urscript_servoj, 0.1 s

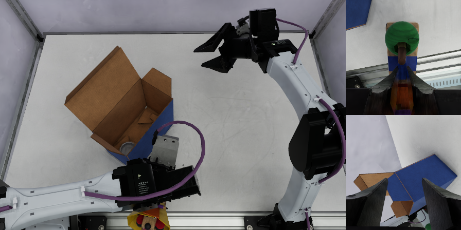R joints 10 115 99 -27 -41 60, 474 -85 221, 44 74 -51, -27 -44 -86, 56. L joints -77 85 71 -65 -24 -62, 104 44 147, 44 -8 -90, -22 -98 -2, 12. Camera -25 -3 869, 42 1 -91, 0 -100 -1
servoj([0.1711, 1.9994, 1.7281, -0.4645, -0.7069, 1.0445]) # right
rq_move(93) # right
servoj([-1.3447, 1.4860, 1.2399, -1.1314, -0.4252, -1.0776]) # left
rq_move(220) # left

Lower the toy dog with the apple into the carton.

servoj([-1.3009, 1.4949, 1.4754, -1.2482, -0.4527, -0.9403]) # left
rq_move(255) # left
